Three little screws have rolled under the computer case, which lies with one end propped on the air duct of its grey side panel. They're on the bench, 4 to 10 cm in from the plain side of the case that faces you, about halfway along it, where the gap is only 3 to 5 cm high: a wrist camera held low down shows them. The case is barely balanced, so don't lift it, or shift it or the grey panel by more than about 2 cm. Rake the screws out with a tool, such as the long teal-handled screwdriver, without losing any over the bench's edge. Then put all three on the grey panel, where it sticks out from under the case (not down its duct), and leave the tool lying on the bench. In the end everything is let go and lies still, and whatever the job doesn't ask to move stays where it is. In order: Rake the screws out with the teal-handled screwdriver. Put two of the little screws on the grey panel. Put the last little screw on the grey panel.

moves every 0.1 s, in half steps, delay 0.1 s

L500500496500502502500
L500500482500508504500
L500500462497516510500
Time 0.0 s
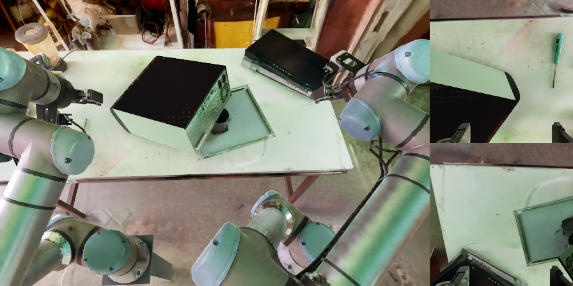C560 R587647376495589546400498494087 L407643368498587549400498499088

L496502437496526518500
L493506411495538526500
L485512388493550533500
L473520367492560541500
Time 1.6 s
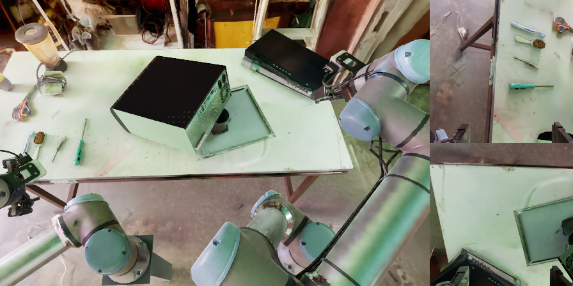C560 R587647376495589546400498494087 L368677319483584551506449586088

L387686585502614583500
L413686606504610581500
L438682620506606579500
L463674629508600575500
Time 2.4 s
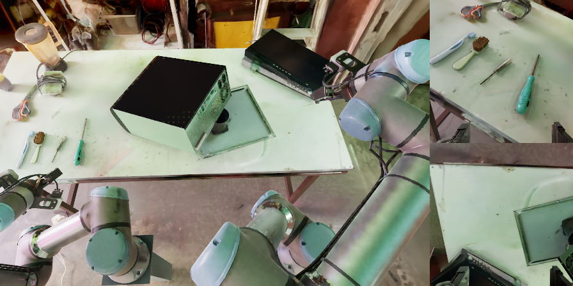C560 R587647376495589546400498494087 L352718344486571569590480539088

L535596592510556545500
L533576574509544535500
L527554553508532525500
L519534534504520517500
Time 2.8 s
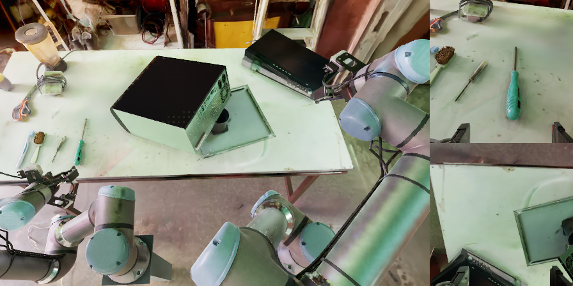C560 R587647376495589546400498494087 L356729355489566575598496517088

L512520519503512510500
L507510511502506504500
L504506504
L502502502
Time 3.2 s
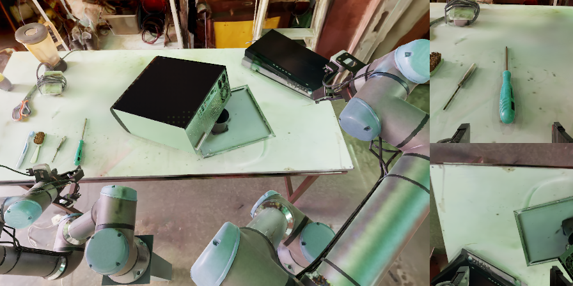C560 R587647376495589546400498494087 L357731357490564576599500513088

hold
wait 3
L499506508
L494522523498500500500
L489542549
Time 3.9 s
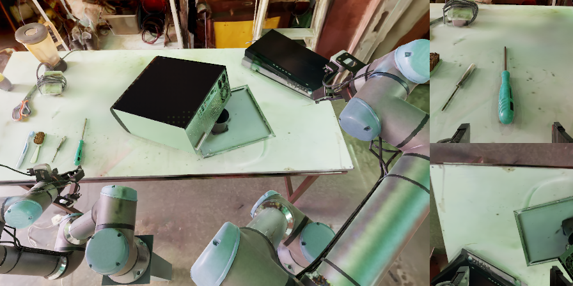C560 R587647376495589546400498494087 L357732358491564576599500512088

L484560579
L482570601
L485570609500502500500
L488556597
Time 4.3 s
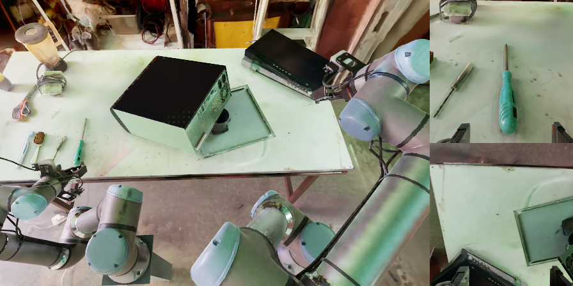C560 R587647376495589546400498494087 L356739367491565576599500512088

L493540570
L496524544
L498512524
L497506510
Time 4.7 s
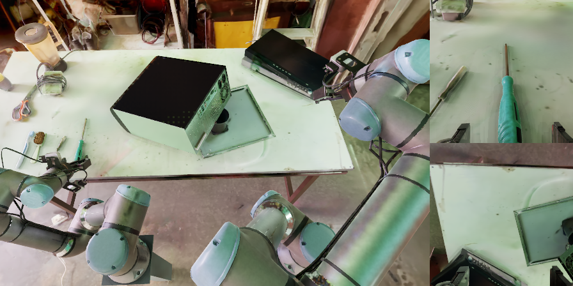C560 R587647376495589546400498494087 L355743375492564576599500511088

L498502504
hold
hold
hold
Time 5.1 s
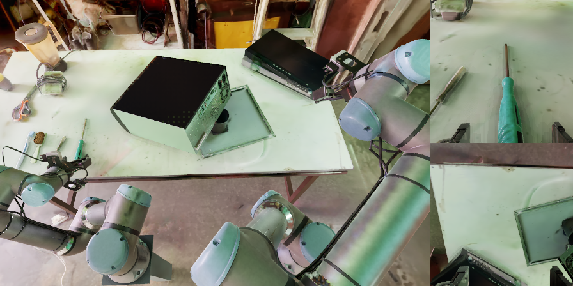C560 R587647376495589546400498494087 L355744376492565576599500511088

hold
L500498498500500500460
L500498498500500500460
L500498498500500500460
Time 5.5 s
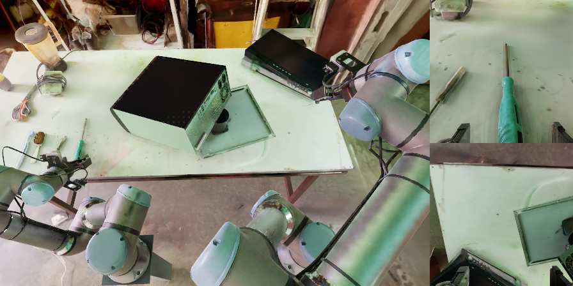C560 R587647376495589546400498494087 L355744376492565576599500511088

hold
L500500500502500502460
L500500502502500500460
L500500502502500500460
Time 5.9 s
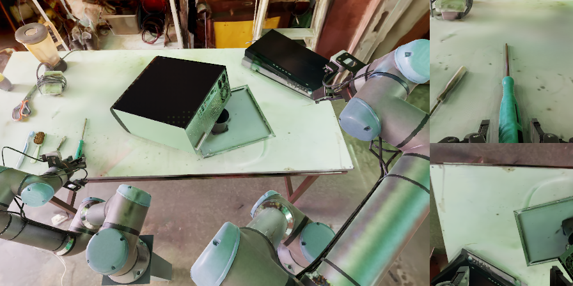C560 R587647376495589546400498494087 L355743375491564576599500511047

L500502502500500500460
L500502500500500500463
L500502500500500500475
L500494498500498500475
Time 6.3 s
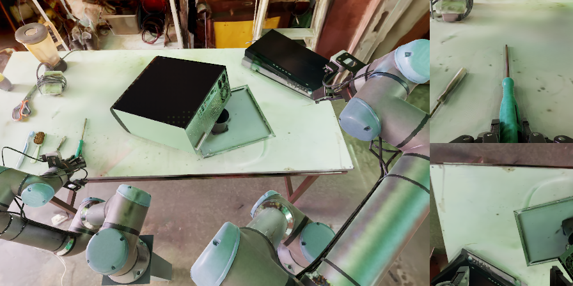C560 R587647376495589546400498494087 L355743376491564576599500511025

L498486496500498500475
L495464485502494498490
L490444475506490497490
L488406455513480495490
